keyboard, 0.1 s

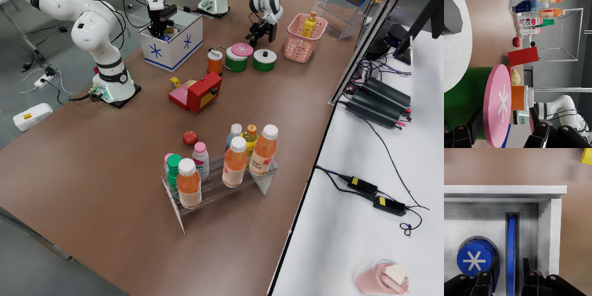R -294 723 1241, 0 100 0, -46 0 -89, 31. L 186 765 1308, -58 17 -80, -10 -99 -13, 62. Camera 877, 4 81 59, 100 -5 0

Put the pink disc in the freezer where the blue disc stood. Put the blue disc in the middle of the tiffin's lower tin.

R> x31 L> x40
